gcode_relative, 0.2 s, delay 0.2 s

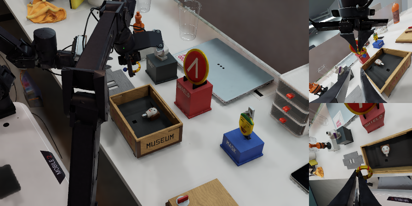R 352 47 217, 40 26 -88, -37 -83 -41, 7. L 294 103 201, 84 -54 -7, -51 -72 -48, 25. Camera -118 -784 890, 41 63 -66, 84 -55 0

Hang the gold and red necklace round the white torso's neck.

T1 G91 G1 X-0.2 Y5.2 Z2.7 A1.0 B-0.2 C-2.0 S0.0
T2 G91 G1 X0.3 Y0.2 Z-0.3 A0.0 B0.0 C0.0 S24.0
